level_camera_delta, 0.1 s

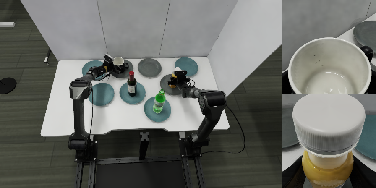R 249 916 647, -15 50 86, 99 1 17, 53. L -149 960 784, 62 42 67, 74 -1 -68, 88. Camera 1032, 2 87 49, 100 -2 0

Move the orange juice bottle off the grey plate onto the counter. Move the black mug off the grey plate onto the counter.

R500480500500500499483 L500496502500499502484
